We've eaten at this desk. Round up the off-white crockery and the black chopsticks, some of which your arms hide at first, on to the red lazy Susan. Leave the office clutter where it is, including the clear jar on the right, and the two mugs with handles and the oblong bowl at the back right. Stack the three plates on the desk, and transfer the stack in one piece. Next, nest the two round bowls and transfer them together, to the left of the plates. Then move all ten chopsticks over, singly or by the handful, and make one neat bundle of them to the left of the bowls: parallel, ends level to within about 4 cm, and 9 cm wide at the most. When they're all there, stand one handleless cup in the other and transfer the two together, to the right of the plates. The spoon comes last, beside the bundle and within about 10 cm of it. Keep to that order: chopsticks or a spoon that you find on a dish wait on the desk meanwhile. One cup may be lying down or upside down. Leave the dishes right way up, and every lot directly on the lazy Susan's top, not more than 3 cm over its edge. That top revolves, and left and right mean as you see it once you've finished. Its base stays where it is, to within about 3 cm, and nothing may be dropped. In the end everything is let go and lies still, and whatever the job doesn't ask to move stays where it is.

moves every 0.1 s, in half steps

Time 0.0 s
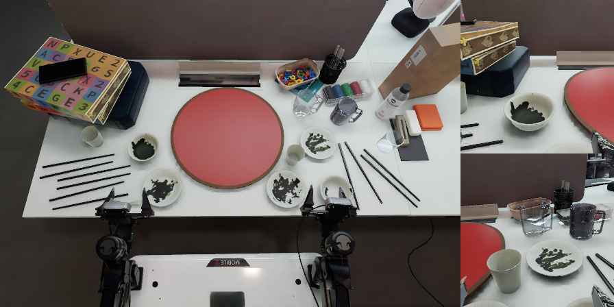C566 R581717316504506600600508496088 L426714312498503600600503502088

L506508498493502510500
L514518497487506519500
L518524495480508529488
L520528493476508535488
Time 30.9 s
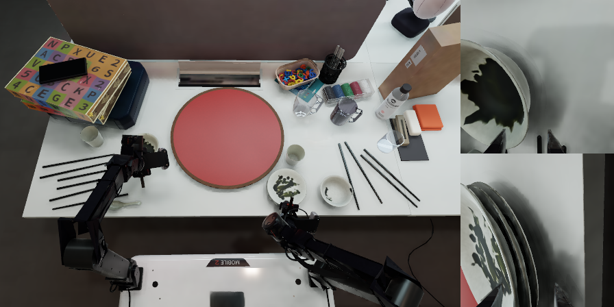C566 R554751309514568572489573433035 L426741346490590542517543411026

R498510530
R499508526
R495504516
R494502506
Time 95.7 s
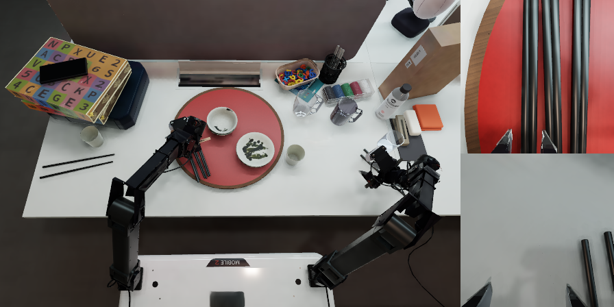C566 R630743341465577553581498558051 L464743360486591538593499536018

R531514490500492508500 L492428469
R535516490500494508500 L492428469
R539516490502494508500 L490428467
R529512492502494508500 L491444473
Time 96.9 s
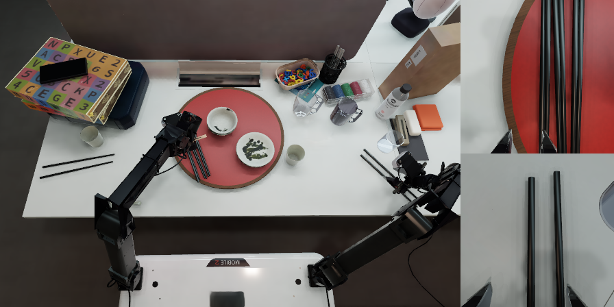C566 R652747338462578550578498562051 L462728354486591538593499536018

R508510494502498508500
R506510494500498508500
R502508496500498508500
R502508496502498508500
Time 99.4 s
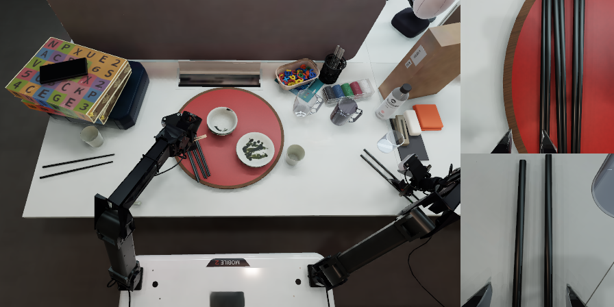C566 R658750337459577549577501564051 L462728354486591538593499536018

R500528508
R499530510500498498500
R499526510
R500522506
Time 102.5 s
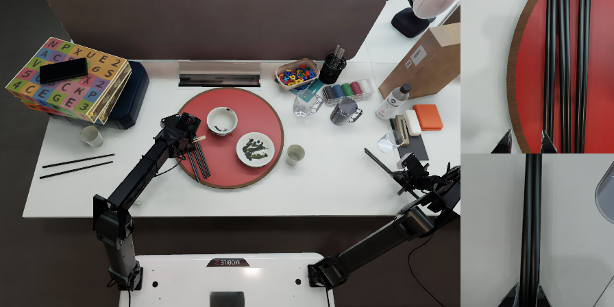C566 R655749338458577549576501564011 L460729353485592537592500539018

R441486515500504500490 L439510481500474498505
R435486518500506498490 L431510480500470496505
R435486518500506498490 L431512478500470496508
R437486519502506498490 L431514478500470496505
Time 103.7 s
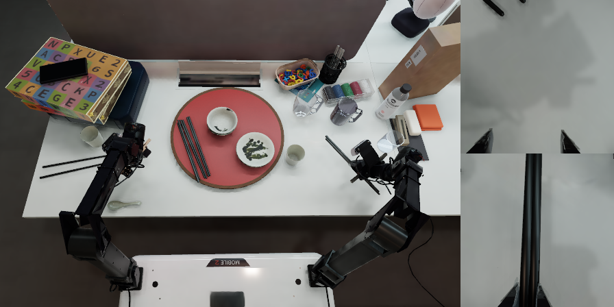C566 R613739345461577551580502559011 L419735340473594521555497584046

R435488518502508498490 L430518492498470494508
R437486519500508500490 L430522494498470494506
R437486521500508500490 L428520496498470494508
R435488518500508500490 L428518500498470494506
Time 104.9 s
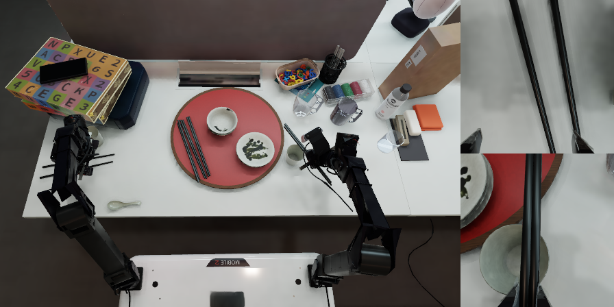C566 R572732351465577553585502553011 L377743342472596502498497600060

R433496522502510500490 L454516505498478494500
R433494522504510500490 L460514504498480494500
R433492524504510500490 L468512504496484494500
R434494526504510500490 L472512502496488496500
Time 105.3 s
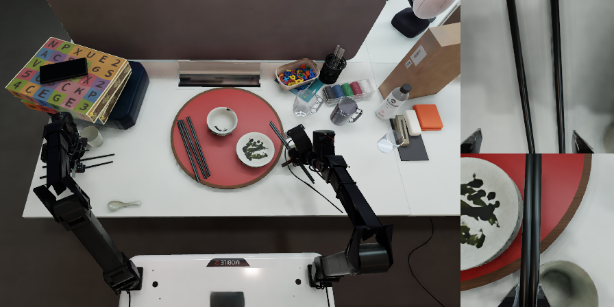C566 R557731353467578553586502551011 L368745344473596498486498599060

R432494528504510500490 L478512503498490496500
R432494526504510500490 L480510503498490496500
R432492526506508500490 L484512501498492496500
R430492526504508500490 L488514499498492496500
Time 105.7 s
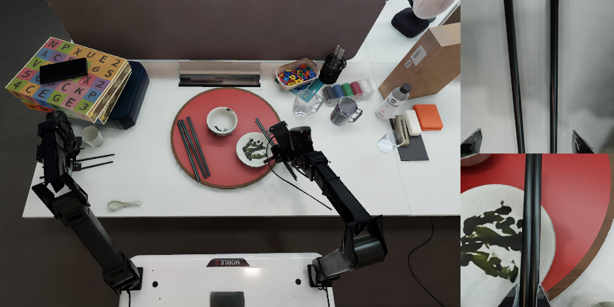C566 R544731356468578554587502549011 L364746344474597496481499598060

R430492528504510500490 L492516500498494496500
R430494526504510500490 L492516502500496496500
R433496522504510500490 L492518502500496496500
R431498522502510500490 L492518504
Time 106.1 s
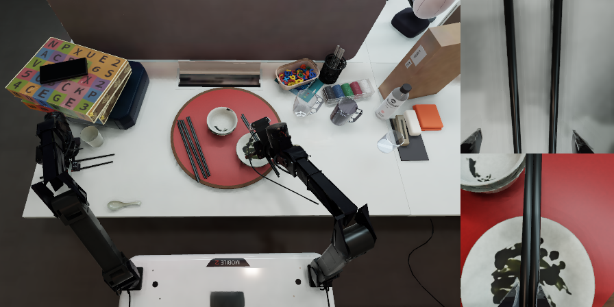C566 R531730358470577555589502547011 L363748344475597495478499598060

R431498522502510500490 L492516504500496498500
R431500522502510500490 L494514504
R431500522504510500490 L496510502
R431500522504508500490 L498508502
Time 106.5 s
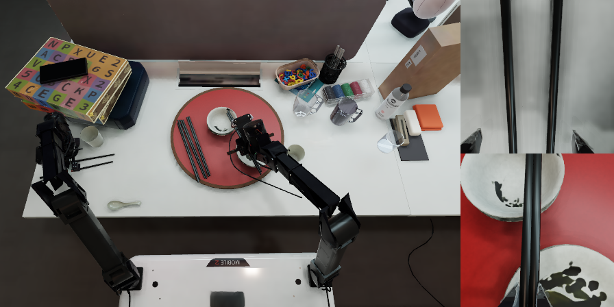C566 R517730361471578556590502544011 L362749345475597495477500597060

R431502520504508500490 L500506502
R431502520502510500490 L500506502
R429502520502510500490 L500506500
R429500520502510500490 L500506500
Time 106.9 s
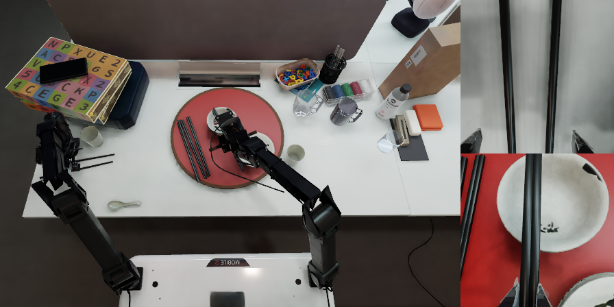C566 R501730364473578557591502541011 L361750345476597495477499597060

R431502520504508500490 L500504500
R431504520504508500490
R435516518502508500490
R439528517502510500490
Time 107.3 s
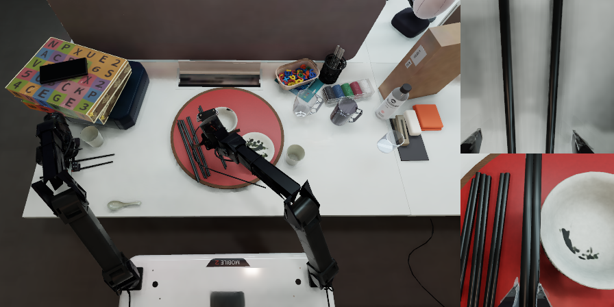C566 R488732367474578557592502539011 L362750345476597495477500597060

R449544515502508500490
R457552516504508500490
R473554515506506500490
R483552515506506500490
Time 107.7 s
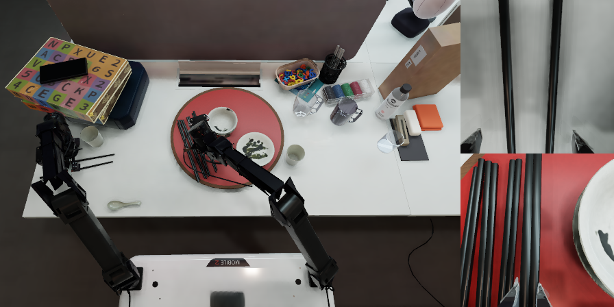C566 R481742367476579557593501537011 L361750345476597495477499597060

R491542516508504502490
R495540512506504502490
R495532512506504502490
R493528512506504502490
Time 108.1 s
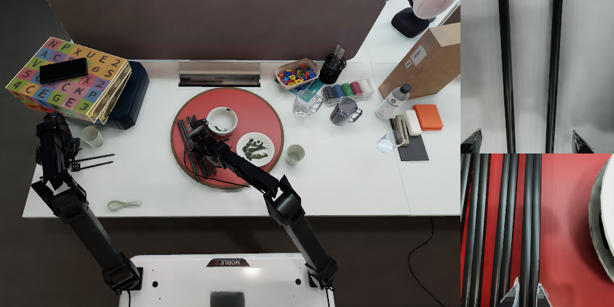C566 R480749367476579557593501537011 L361750345476597495477499597060

R488520507506504502490
R484512505506504502490
R488510501
R492508502
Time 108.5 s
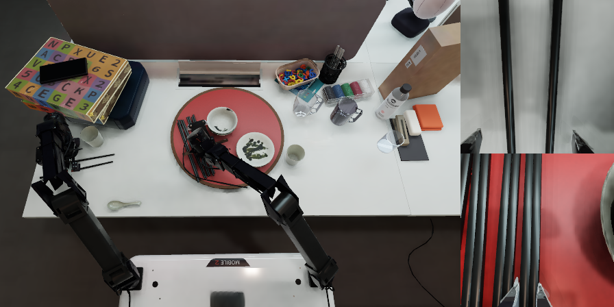C566 R479751368477577559593501536011 L361750345476597495477499597060

R494506502502500500514
R494506504502500500507
R494506504
R496502502
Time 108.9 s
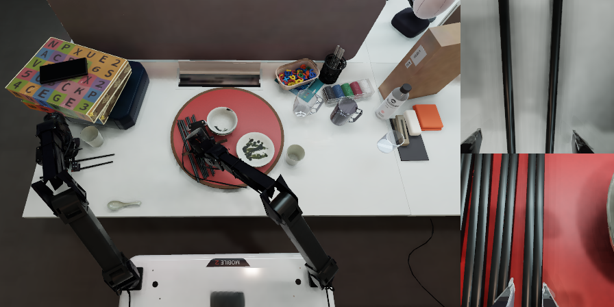C566 R478751368476577559593501536018 L361750345476597495477499597060

R502480498
R504458496
R513434487
R515418485
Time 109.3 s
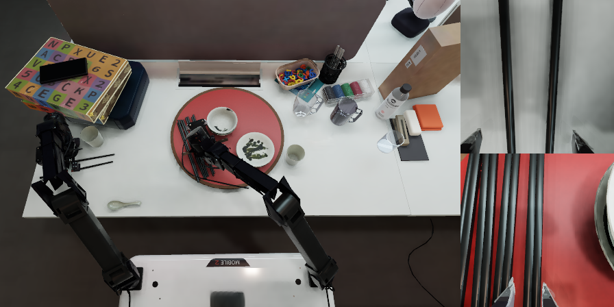C566 R479745366476577559593501536018 L361750345476597495477499597060

R517424485
R515450487
R515464489
R515466491
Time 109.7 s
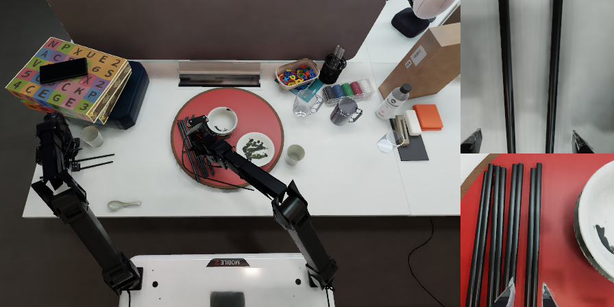C566 R481736364476577559593501537018 L361750345476597495477499597060

R512464493
R510468495
R510474495
R508474496
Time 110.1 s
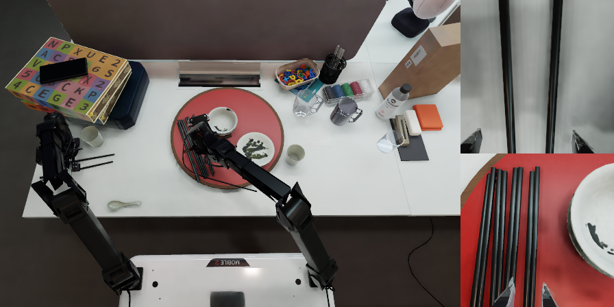C566 R482733363476578558593501537018 L362750345476597495477500597060

R508472496
R508472496
R508472498
R506478500
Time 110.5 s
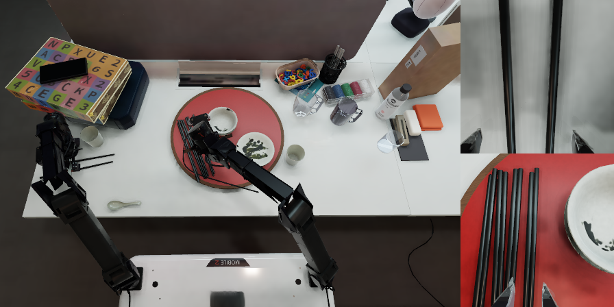C566 R483730362476578558593501537018 L362750345476597495477500597060

R506482502
R504484502
R504484502
R504484502
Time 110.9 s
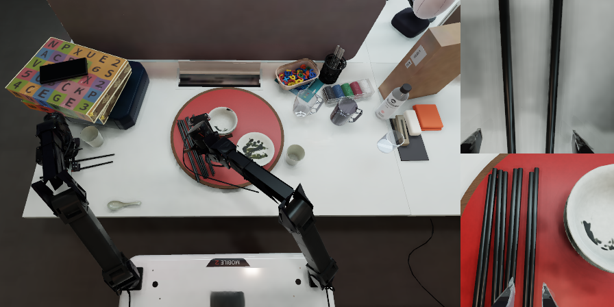C566 R483730362476578558593501537018 L362750345476597495477500597060

R504484504
R504488502
R502494502
hold
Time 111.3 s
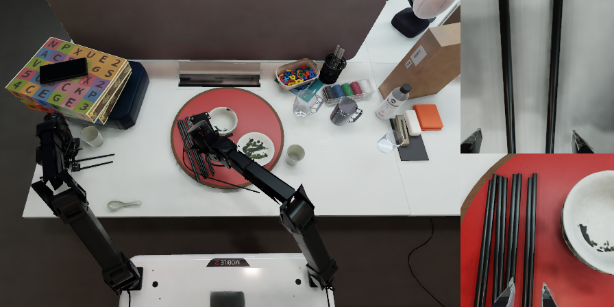C566 R483728362476577559593501536018 L362750345476597495477500597060

hold
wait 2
L500512500500498500500
L498522502
L498530502
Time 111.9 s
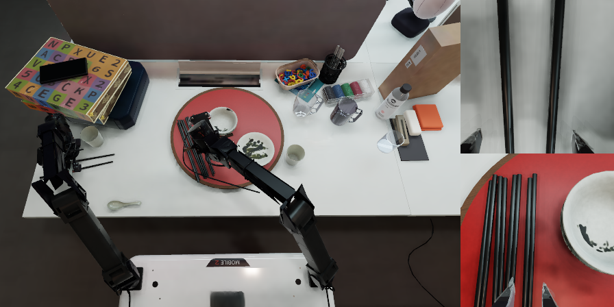C566 R483728362476577559593501536018 L361752345476597494476500597060

L498532502
L498528502
L498522502
L498512502
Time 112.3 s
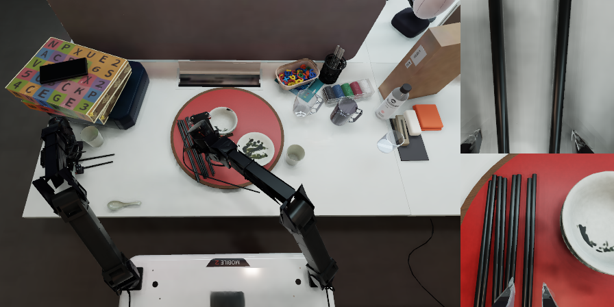C566 R483728362476577559593501536018 L361757345476597494476500597060

L498506502
L498506502500500500460
L498504500500500500460
L500504498498500500460
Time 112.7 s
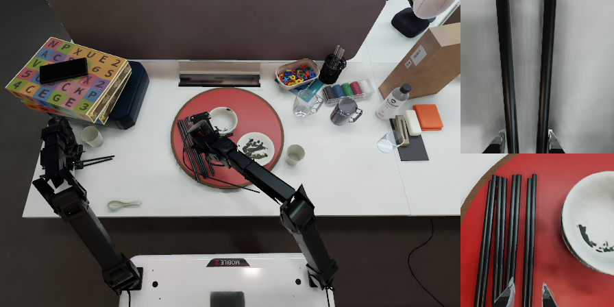C566 R483728362476577559593501536018 L361757346476597495476499597020

L502506498498500498473
L502504496498500498487
L502504496498500498490
L502504496498500498490
L502504496498500498490
L502490498
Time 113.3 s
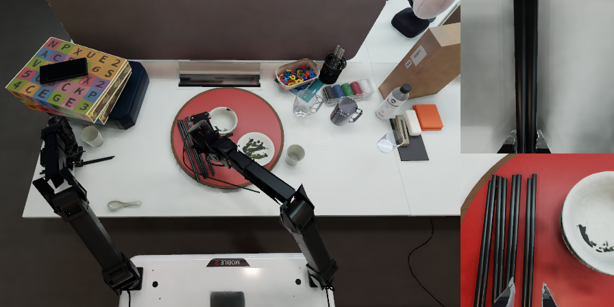C566 R483728362476577559593501536018 L361757346476597495476499597012

L502474498
L502462498
L498452504
L496460506504500504490
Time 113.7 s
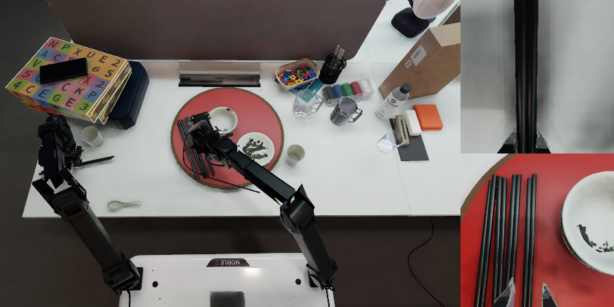C566 R483728362476577559593501536018 L362753344479597492476503597011

L496472506506500504490
L494478508506500506490
L494480508506500506490
L493480510506500506490
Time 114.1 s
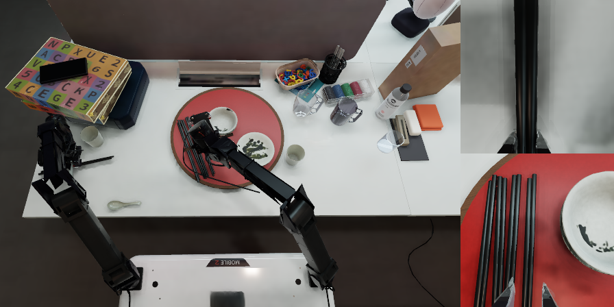C566 R483728362476577559593501536018 L362753344479597492476503597011

L493480510506500506490
L494484508504500504490
L496490506
L498494502
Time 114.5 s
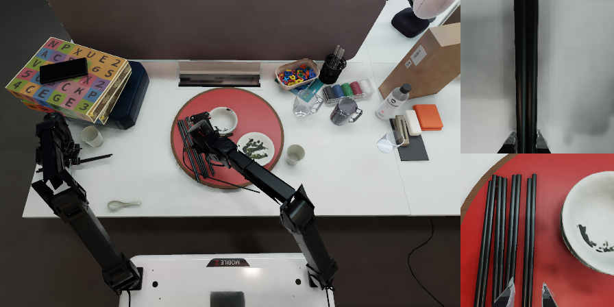C566 R483728362476577559593501536018 L361750345477597494476500597011

hold
hold
R521500491500504502500 L520492497500508500490
R543500484502510502500 L540488494500516500490
R561492481504514504500 L558482493502524500490
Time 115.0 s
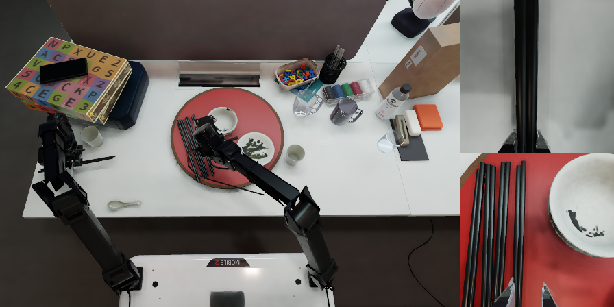C566 R489729359479578559595501532018 L366748343476597495481501598011

R565484482506516508500 L566480496502530500490
R567486480506516508500 L566478496502530500490
R567490480506516508500 L566480498500530500490
R567490480506516506500 L568482498500530500490
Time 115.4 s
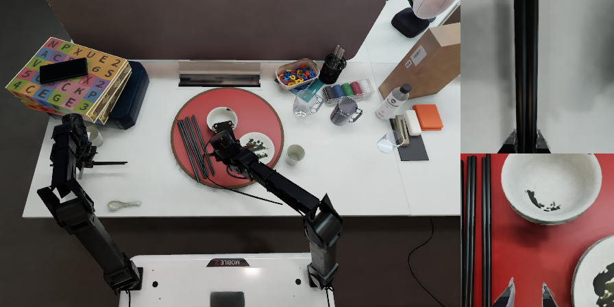C566 R503728354483576563597503523018 L379744342475597500499500600011

R569490480506516506500 L570482496500532500490
R569490478506516506500 L570480498500532500490
R569492478504516508500 L568480500500532498490
R569494478504516508500 L570482502500530498490
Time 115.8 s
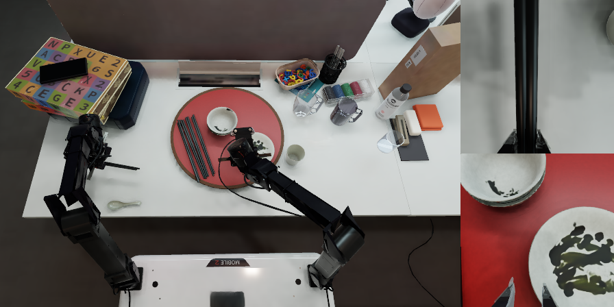C566 R515727350486574566599506514018 L391740341475597504517500599011

R569494478504516506500 L570482500500530498490
R569494478506516506500 L574484502498532498490
R569494476506516506500 L572484504498532498490
R569494476504516506500 L574492506498532498490
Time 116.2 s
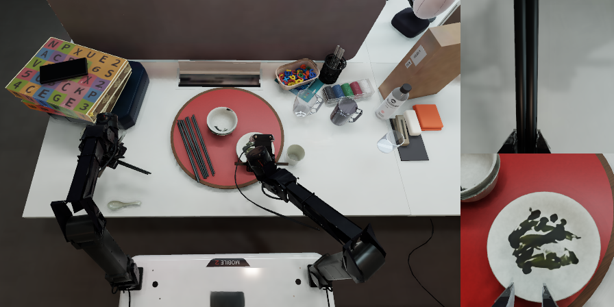C566 R530726344491572569600509502018 L406735342477597510538499593011

R569494478504516504500 L574500506498532498490
R571496476504516504500 L576510510498532498490
R571498476504516504500 L573514514498532498490
R569498476504516506500 L573518520500532498490
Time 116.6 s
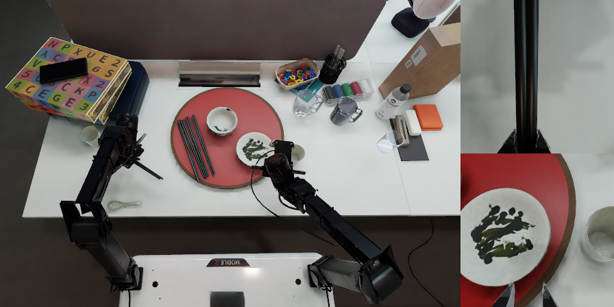C566 R542725340496571570599512493018 L418735343479597513553500585011

R569498476504514506500 L571522522500532498490
R568498474502514506500 L573526524498532498490
R568498474502512504500 L571526526498532498490
R568502472502512504500 L573524528500532498490
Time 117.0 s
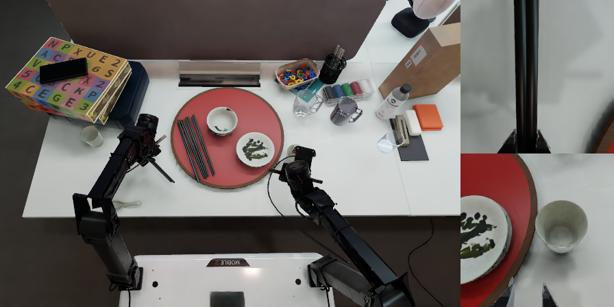C566 R556723335501569573597516483018 L431738347482597517569500572011

R568504472500512504500 L570522530500532498490
R568502472500512504500 L570520532500532498490
R568502472500512504500 L570522534498532498490
R568504472500512502500 L570522534498532498490
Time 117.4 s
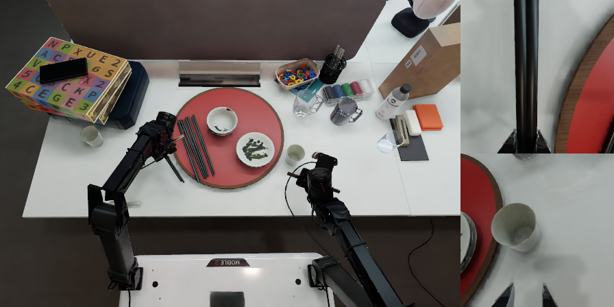C566 R572722330508567574594520471018 L446742353486597521583500556011

R566504472500510502500 L570522532498532498490
R560504473500508504500 L562522530500528500490
R553504477500508504500 L557522527500526500490
R543506480498506502500 L539528520498520498490
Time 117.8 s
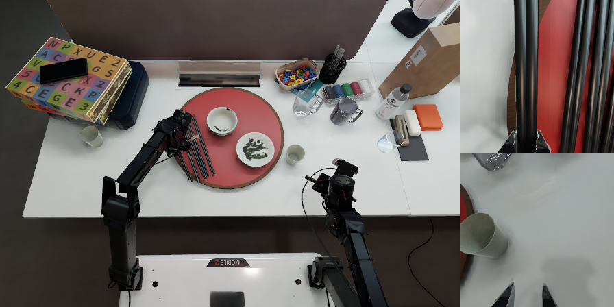C566 R584722325514566574590523463018 L456745358489597523591500541011

R537506482498504502500 L525532513498514498490
R529506484498502502500 L514534509498506498490
R525506487500502502500 L512536507
R521506489 L516530505
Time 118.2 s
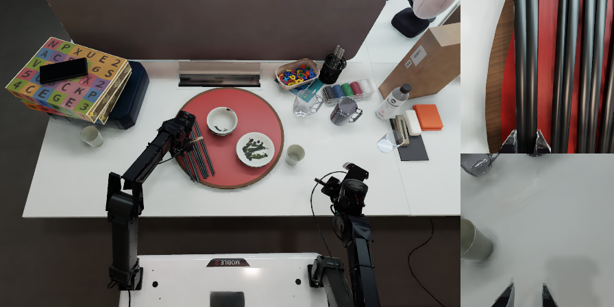C566 R591721322516566573588524459018 L458749359490597523592500538011

R519504491498500502500 L520522507
R512504493498500502500 L516512507
R510504495 L508508504
R510500497500500500500 L504506502500502498514
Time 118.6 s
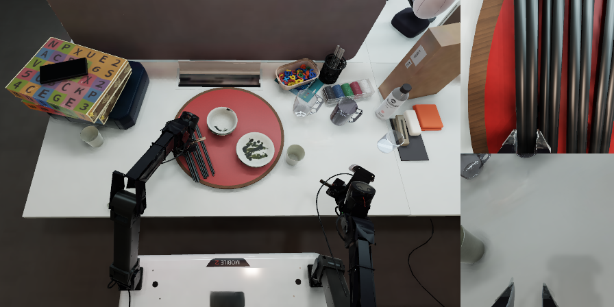C566 R594722321517567572587524457018 L460751360491597523593500537012

R510502497500500502500 L502508500500500498508
R510502495 L502508500
R510502497500500502500 L502504502
R508502496 L502482498
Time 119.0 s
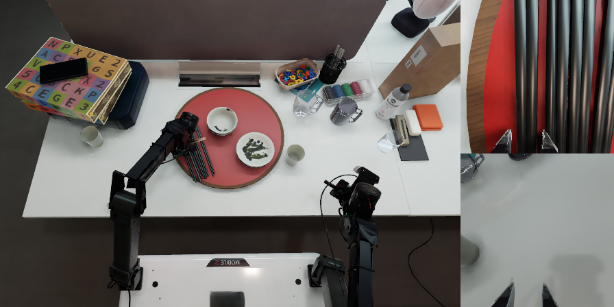C566 R597721320518567572586525455018 L460751360491597523593500537019

R506502496 L500460492
L497438482
L495430476
R496502502 L493438474
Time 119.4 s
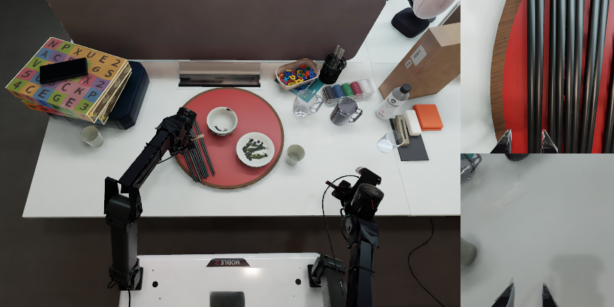C566 R598721319518567572586525455018 L460740358491597524593499537019

R496502502 L495456478
L497466482
L497470484
L499472486
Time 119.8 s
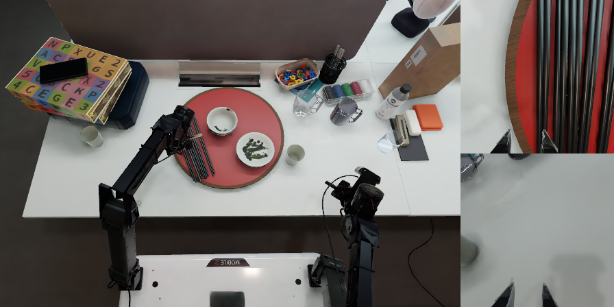C566 R598722319517567572586525456018 L459734355491597523593500537019

L499476488
L499480490
L498482492
L498482492
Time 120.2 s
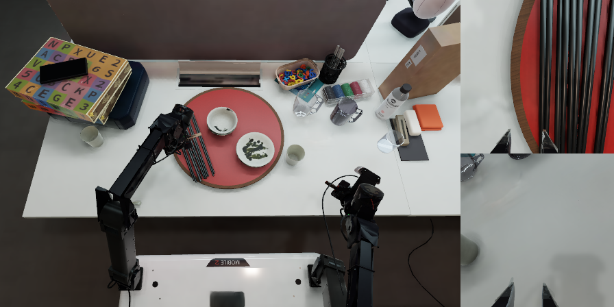C566 R598722319517567572586525456018 L459730353491597523593500537019

L498484492
L498484492
L500488494
L500494496
